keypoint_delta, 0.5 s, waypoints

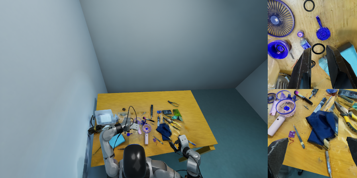R 289 824 223, -31 60 73, 93 4 37, 82. L -55 923 327, 0 100 -2, -9 -2 -100, 18. Camera 990, 0 76 65, 100 1 0

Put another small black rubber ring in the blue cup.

R500500500 L484502556498502511498500498
